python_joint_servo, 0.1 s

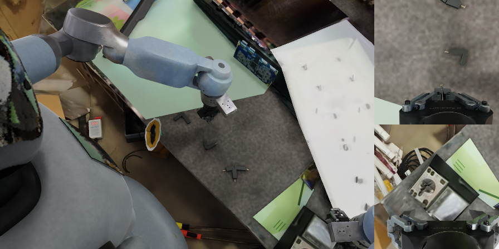R joints -2 29 -49 77 -26 32 -63, 459 -420 141, 0 0 -100, 62 78 0, 103. L joints 7 -67 51 -68 17 37 66, 484 99 46, 1 1 -100, -99 16 -1, 3. Camera 105 -222 1100, 27 31 -91, 76 -65 0
right.servo_j([-0.039, 0.501, -0.847, 1.347, -0.450, 0.563, -1.107])
right.gripper.move(0.103)
left.servo_j([0.118, -1.166, 0.898, -1.194, 0.300, 0.648, 1.148])
left.gripper.move(0.003)

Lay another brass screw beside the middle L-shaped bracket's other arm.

left.servo_j([0.159, -1.148, 0.925, -1.294, 0.367, 0.566, 1.157])
left.gripper.move(0.000)
